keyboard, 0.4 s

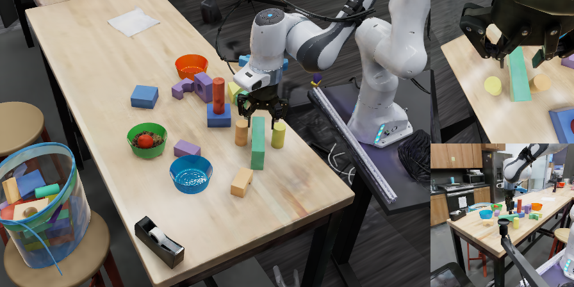R 134 879 1013, 1 100 0, -99 1 14, 63. Camera 986, 0 69 73, 100 0 0

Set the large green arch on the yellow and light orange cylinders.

> a2 f9 s1 q2
